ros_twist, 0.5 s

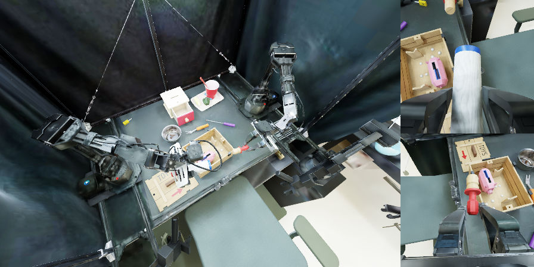R -274 -116 218, 11 76 -65, 99 -14 1, 19. L -252 140 260, -15 -56 -82, -97 26 1, 39. Camera -434 216 837, 45 -26 -85, -50 -87 0

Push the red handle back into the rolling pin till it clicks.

right_twist: {linear: {x: -0.037, y: 0.097, z: 0.054}, angular: {x: -0.08, y: 0.01, z: -0.17}}
right_gripper: {position: 0.000}
left_twist: {linear: {x: 0.000, y: 0.000, z: 0.000}, angular: {x: 0.00, y: 0.00, z: 0.00}}
left_gripper: {position: 0.000}
